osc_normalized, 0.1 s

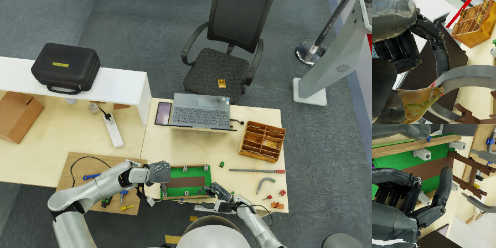R 293 -27 163, -29 91 -30, 83 40 39, 35, tips 26 107 127, 18 148 136, 2 107 74, -19 110 78, -39 109 74. L 381 152 199, 49 4 -87, -12 99 -2, 12, tips 56 -118 110, 55 -138 127, 28 -105 68, 7 -114 72, -12 -119 68. Camera 74 43 1320, 46 1 -89, 5 -100 1

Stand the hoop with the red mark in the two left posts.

[0.000, 0.000, 0.000, 0.000, 0.000, 0.000, 0.12, 0.000, 0.000, 0.000, 0.000, 0.000, 0.000, 0.000, 0.000, 0.000, 0.000, 0.000, 0.000, 0.000, 0.000, 0.000, -0.001, 0.000, -0.012, 0.001, -0.004, -0.003, 1.00, 0.000, 0.000, 0.000, 0.000, 0.000, 0.000, 0.000, 0.000, 0.000, 0.000, 0.000, 0.000, 0.000, 0.000, 0.000]
